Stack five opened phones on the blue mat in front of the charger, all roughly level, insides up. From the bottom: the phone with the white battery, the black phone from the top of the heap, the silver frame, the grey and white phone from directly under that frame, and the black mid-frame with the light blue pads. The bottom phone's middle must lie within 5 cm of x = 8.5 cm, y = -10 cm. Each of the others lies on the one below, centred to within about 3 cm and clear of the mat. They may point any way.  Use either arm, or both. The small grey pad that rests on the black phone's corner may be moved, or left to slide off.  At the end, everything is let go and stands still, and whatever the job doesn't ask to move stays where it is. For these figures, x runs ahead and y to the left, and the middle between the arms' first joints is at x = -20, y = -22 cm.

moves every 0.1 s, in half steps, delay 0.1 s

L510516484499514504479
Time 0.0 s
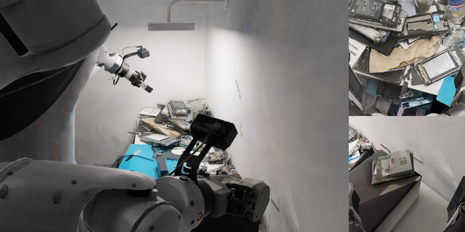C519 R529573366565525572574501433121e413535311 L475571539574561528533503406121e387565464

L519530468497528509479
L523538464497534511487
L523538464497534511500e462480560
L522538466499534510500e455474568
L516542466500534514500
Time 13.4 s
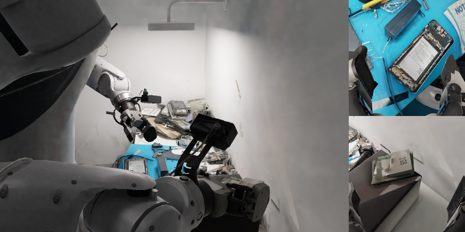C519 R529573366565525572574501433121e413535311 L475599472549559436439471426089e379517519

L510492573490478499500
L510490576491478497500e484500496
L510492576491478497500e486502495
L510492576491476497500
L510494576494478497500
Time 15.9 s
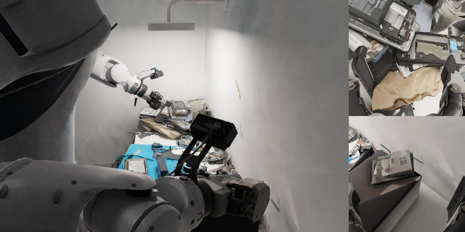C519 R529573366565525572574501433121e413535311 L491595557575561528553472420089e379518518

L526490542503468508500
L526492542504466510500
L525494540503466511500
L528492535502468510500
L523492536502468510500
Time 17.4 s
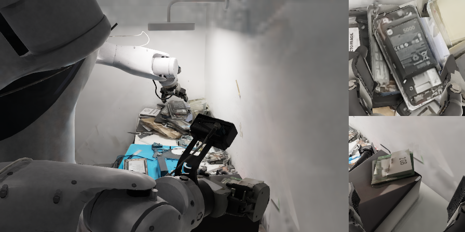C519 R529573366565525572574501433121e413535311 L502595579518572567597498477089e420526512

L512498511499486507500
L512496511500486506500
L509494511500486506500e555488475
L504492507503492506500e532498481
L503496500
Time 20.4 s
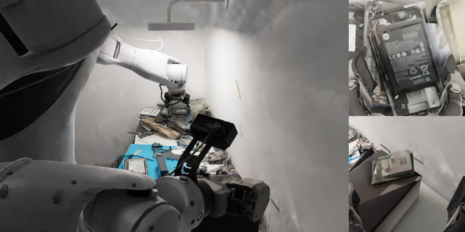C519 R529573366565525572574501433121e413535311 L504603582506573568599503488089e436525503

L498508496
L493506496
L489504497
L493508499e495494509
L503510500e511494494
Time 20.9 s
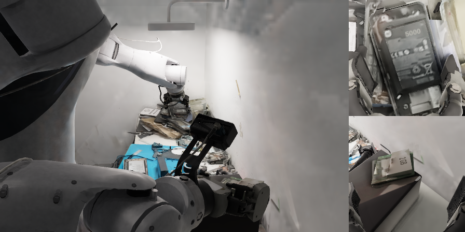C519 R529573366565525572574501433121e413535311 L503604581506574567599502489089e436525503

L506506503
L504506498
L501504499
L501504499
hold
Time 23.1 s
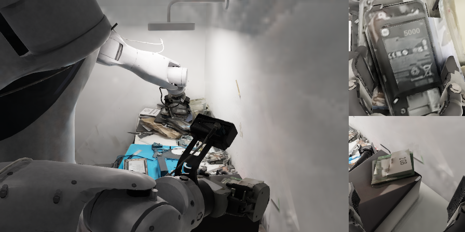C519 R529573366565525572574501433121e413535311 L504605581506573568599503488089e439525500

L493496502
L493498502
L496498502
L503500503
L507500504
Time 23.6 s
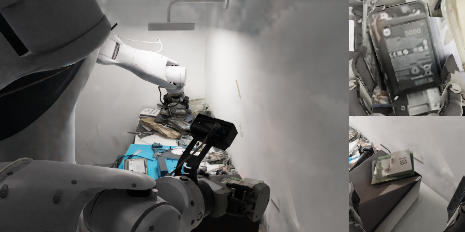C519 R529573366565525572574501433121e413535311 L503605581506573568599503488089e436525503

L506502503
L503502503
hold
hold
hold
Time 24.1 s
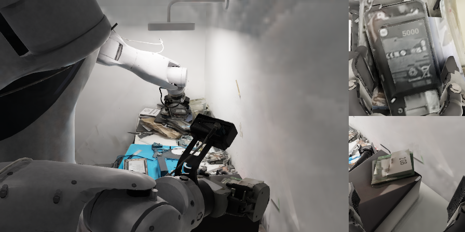C519 R529573366565525572574501433121e413535311 L504605581506573568599503488089e439525500

hold
L501498501501500501493
L504498501501500501493
L506500500500500500468
L504500501500500500471
L501502499500500500476
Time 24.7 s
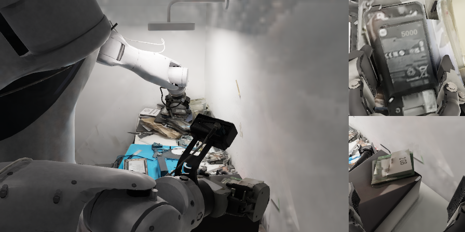C519 R529573366565525572574501433121e413535311 L505605582506573568599503488078e441525498

L500504497500500500477
L497500497497498500478
L493498496497498500480
L490488496499500499480
L491482497500500500487
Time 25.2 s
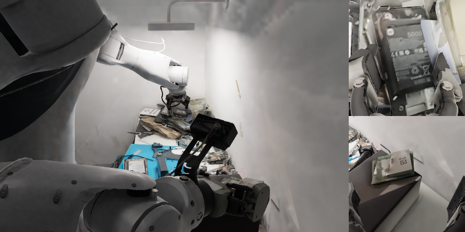C519 R529573366565525572574501433121e413535311 L504604581506573568599503488062e439524500

L487472496e456488541
L484466493
L489476500
L496488504
hold
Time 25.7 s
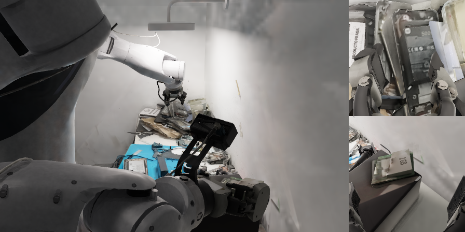C519 R529573366565525572574501433121e413535311 L501599580506573568599503489055e430521509

hold
hold
hold
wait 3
L494502500497498500540
L489502500494494500540
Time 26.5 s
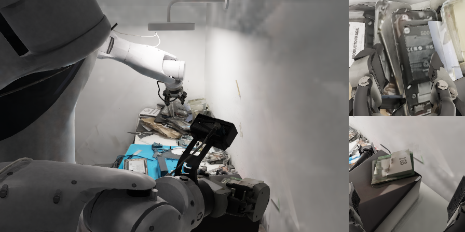C519 R529573366565525572574501433121e413535311 L501599580505573568599503489067e430520509

L487500502493494502528
L489498506493494502508
L489502503493494502500
L492502500494494500500
L491502497494494500500
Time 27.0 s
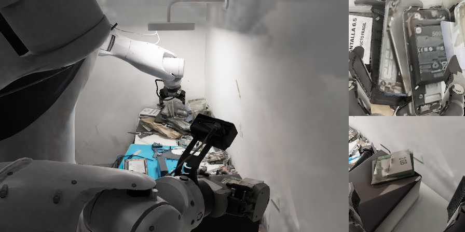C519 R529573366565525572574501433121e413535311 L498599580501578563600503495095e431517510

L489500500494494500500
L490500502494494500500
L492504503
L496510502
L500514497
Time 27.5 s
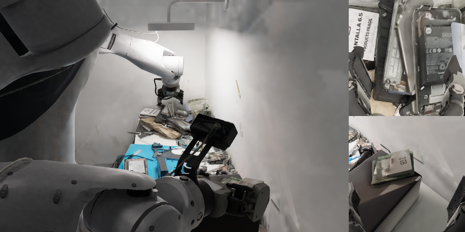C519 R529573366565525572574501433121e413535311 L495600581498580560600503499095e432516510

L500512497
L500510497
L500512497
L500514497
L500510497
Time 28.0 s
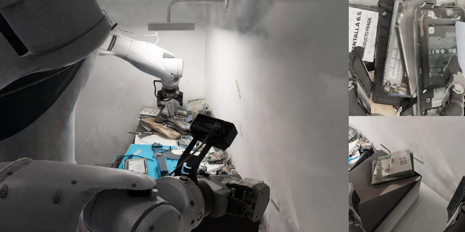C519 R529573366565525572574501433121e413535311 L495602581498580560600503499095e432517509

L501510496
L501510496e510494496
L501508496e508494497
L500500500500500500500
L500500500500500500500
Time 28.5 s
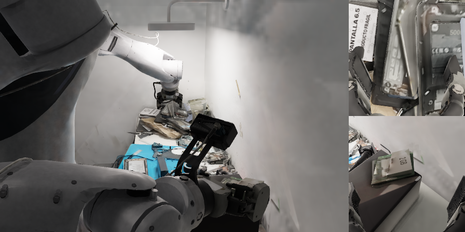C519 R529573366565525572574501433121e413535311 L494604581498581559600503499095e433517509

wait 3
L497500500
L493502502
L493504502
L492504500
L491502497
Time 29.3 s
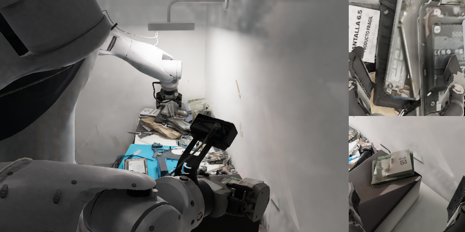C519 R529573366565525572574501433121e413535311 L493604582498580560600503499095e432516510

L490502496
L490502496
L490502496
L490502496e496484507
L490504496e499482507
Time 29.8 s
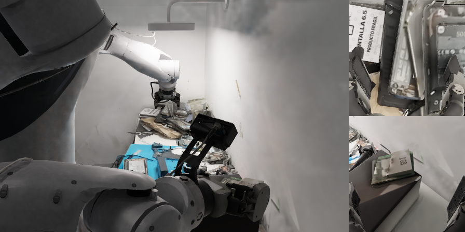C519 R529573366565525572574501433121e413535311 L491603581498581559600502500095e429515512

L493502499
L496502499
L497504500
L497504500
L500500500
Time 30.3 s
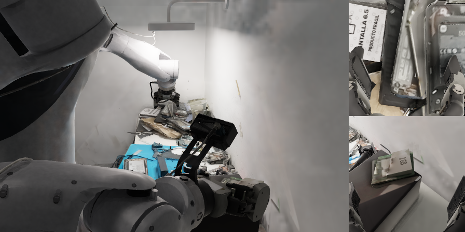C519 R529573366565525572574501433121e413535311 L491603581498580560600503499095e429513512

L500500500
hold
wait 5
L500496500
L500490500
L515492490
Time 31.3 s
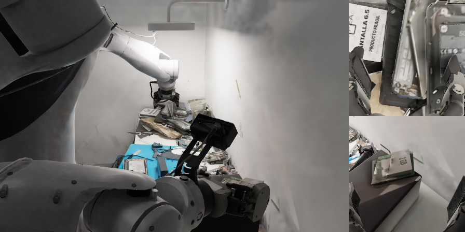C519 R529573366565525572574501433121e413535311 L490603581498581559600503499095e430513512

L528496482
L535500478
L521500487
L515502490
L514506491e520496488
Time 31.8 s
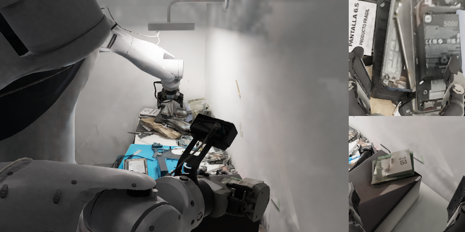C519 R529573366565525572574501433121e413535311 L495603578498580560600503499095e434514510

L517506488e521494487
L514498497
L513498498
L508504497
L503510497
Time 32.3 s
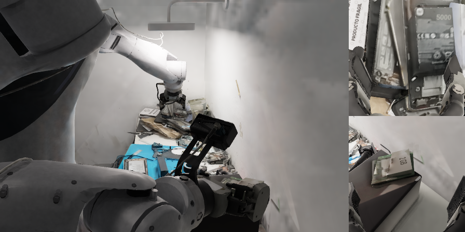C519 R529573366565525572574501433121e413535311 L498604576498580559600503499095e437514507

L501508499
L501506499
hold
hold
hold
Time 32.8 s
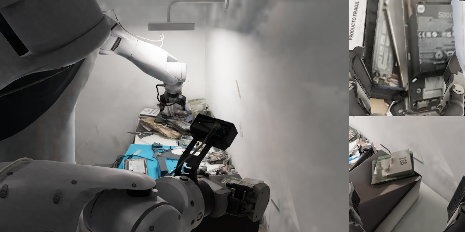C519 R529573366565525572574501433121e413535311 L498605576498580559600503499095e438515506

hold
hold
L500504500
hold
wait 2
L496506504
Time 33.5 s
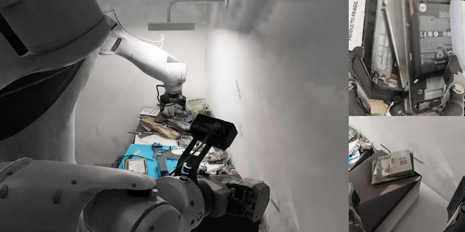C519 R529573366565525572574501433121e413535311 L498606576498580559600503499095e438516506

L494508506
L492506503
L490506499
L487504499
L484506499
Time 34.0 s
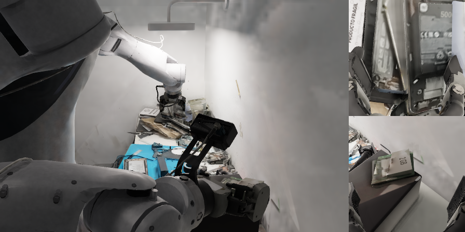C519 R529573366565525572574501433121e413535311 L498606577499580560600503498096e437516506

L484506499
L483506498
L483506498e495484509
L483504498e497482509
L486504497
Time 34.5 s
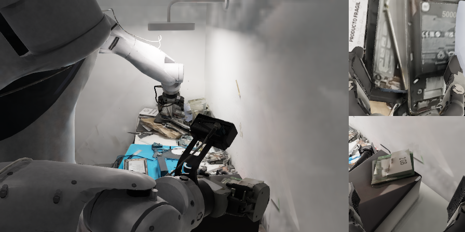C519 R529573366565525572574501433121e413535311 L495606577499580560600502499096e436514508

L490506499
L493506499
L493506499
L500500500500500500500
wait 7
L499498499
L498496496
L500494494
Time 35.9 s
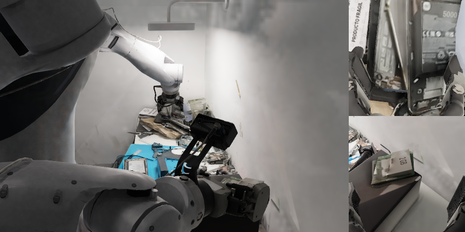C519 R529573366565525572574501433121e413535311 L495606577499580560600503499096e435513509

L501490496
L503488497
L503486497
L500480503e503472506
L499472510e502466507
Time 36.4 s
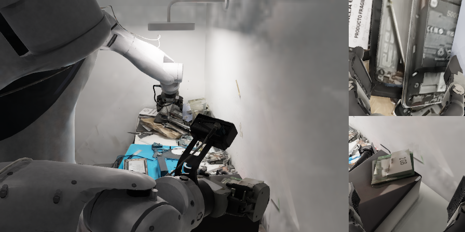C519 R529573366565525572574501433121e413535311 L494605574498581558600502500096e434511511

L491470519
L487482510
L483490506
L487492505
L490492504e499478504
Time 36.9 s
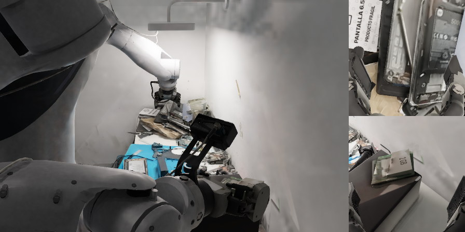C519 R529573366565525572574501433121e413535311 L491602577499580560600503499096e432505513

L490490504e503474503
L492486509
L496490504
L497494503
L501494501
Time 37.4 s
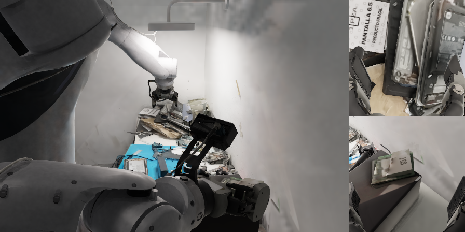C519 R529573366565525572574501433121e413535311 L489601577498580560600503499096e431502514

L503494503
L503494503
L501496501
L500496503
hold
hold
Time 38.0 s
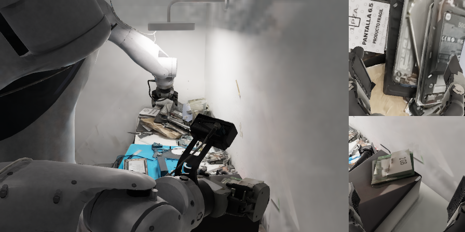C519 R529573366565525572574501433121e413535311 L489600578499580560600502499096e431502514

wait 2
L500504508
L500508514
L498508517
L497508511
L499506507
L499508504e514498491
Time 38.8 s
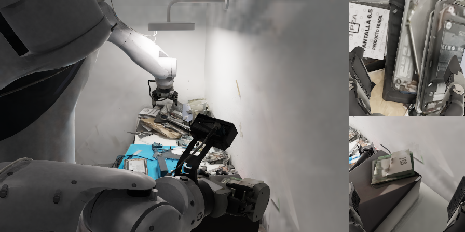C519 R529573366565525572574501433121e413535311 L489601581499580560600502499096e432504513

L496512504e515500490
L496504507
L497502506
L500506500
L500506500
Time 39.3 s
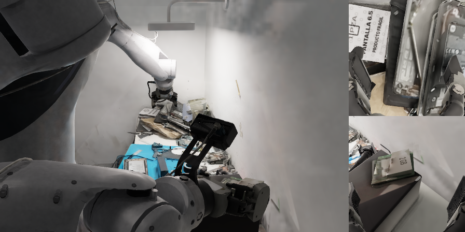C519 R529573366565525572574501433121e413535311 L488603582499580560600502499096e434504512

L499504499
hold
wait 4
L499504501
L497506503
L494508503
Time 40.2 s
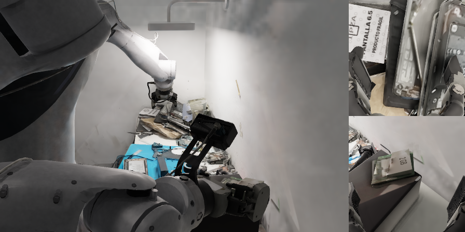C519 R529573366565525572574501433121e413535311 L488604582499580560600502499096e434504512

L490508502
L489508500
L484508499
L482508499e501490501
L480508500e503490500
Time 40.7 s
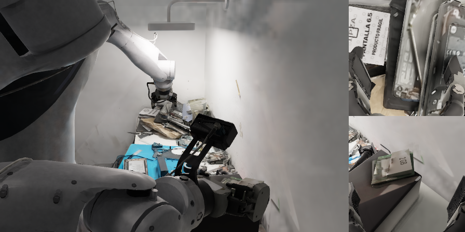C519 R529573366565525572574501433121e413535311 L488604582500580560600500499096e434504512

L477506501
L480508498
L480510498
L483510498
L484510499
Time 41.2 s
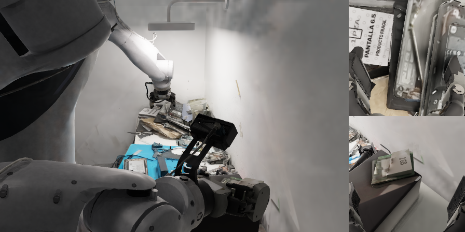C519 R529573366565525572574501433121e413535311 L486603583500580561600501498096e434502513

L484512499
L486512500
L500500500500500500500
L500500500
hold
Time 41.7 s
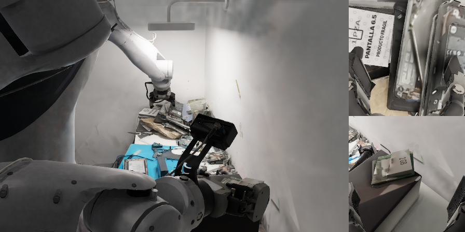C519 R529573366565525572574501433121e413535311 L486603583500580561600501498096e433502513

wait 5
L496502499
L496502499
L493504499
L489506497
L487506496
L486506495
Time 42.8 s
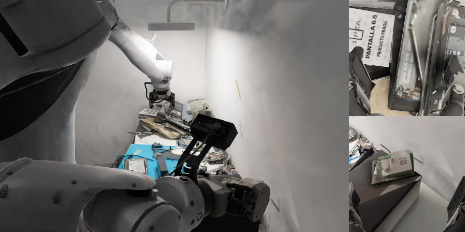C519 R529573366565525572574501433121e413535311 L485603583501579561600500498096e433502513

L484508496
L483508498
L484508499
L483506500e503492500
L482508502e503492500
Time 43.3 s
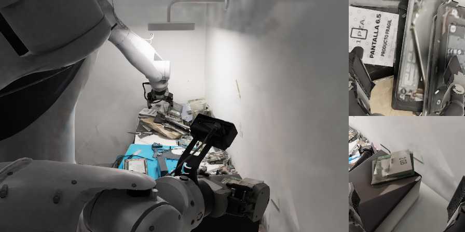C519 R529573366565525572574501433121e413535311 L484604583502580560600499498096e431501514

L480506500
L486508497
L489508497
L490510499
L490510499
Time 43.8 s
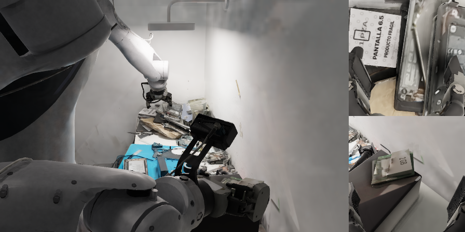C519 R529573366565525572574501433121e413535311 L482604584501579561600500498096e432499514

L500500500500500500500
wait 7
L499500499
L496502499
L493504499
L490504499
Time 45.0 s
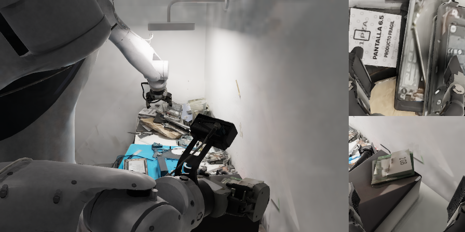C519 R529573366565525572574501433121e413535311 L482604583502579561600500498096e431499514

L486506497
L484506496
L484506499
L484506499
L483508500
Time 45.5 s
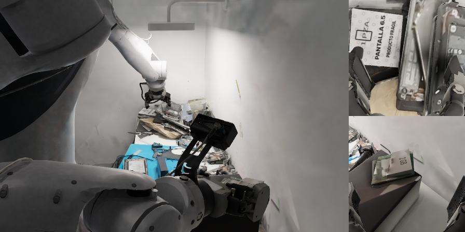C519 R529573366565525572574501433121e413535311 L481604583502579561600499498096e430498515

L482508502
L482508502
L480508500
L483508500
L486508500
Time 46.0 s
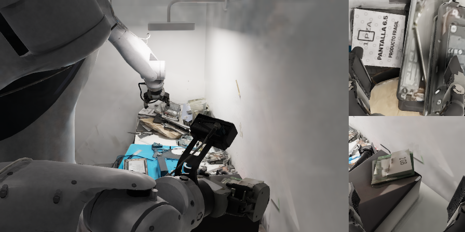C519 R529573366565525572574501433121e413535311 L480604584503579561600499498097e429498516

L487508499
L487508499
L500500500500500500500
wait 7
L499498499
L499494499
L499488501
L499482504
L514474503502506507500
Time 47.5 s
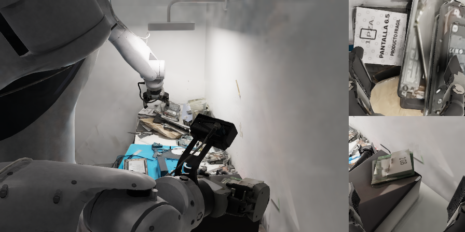C519 R529573366565525572574501433121e413535311 L479603583502579561600499498096e429497515

L528470499502512516500
L548474496503514517500
L551482499505512513500
L535490498504508507500
L525494499503506506500
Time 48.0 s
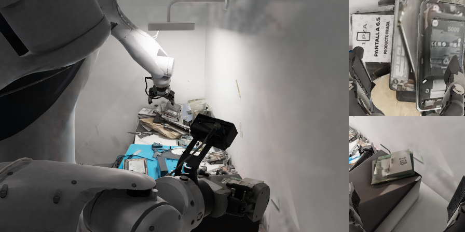C519 R529573366565525572574501433121e413535311 L486599581497579561599512489096e437497511

L527496501503506508500
L531496499504506507500e535516472
L527498498503506506500
L521496501503506506500
L520496502504506507500
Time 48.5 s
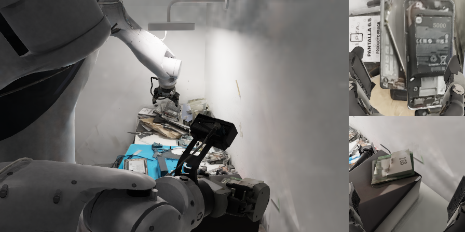C519 R529573366565525572574501433121e413535311 L491600580494579562597519485096e442501506

L518498501504506507500
L518500501504508507500
L516500501504508507500
L513498501503504503500
L510496501
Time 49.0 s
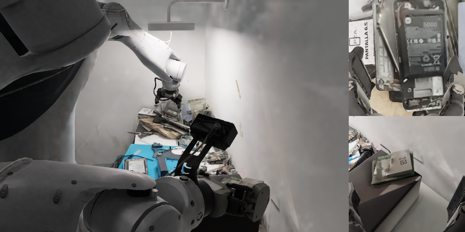C519 R529573366565525572574501433121e413535311 L493601580492577563595525481096e445505503

L507494504
L506494503
L507494501
L507496501
L504496501
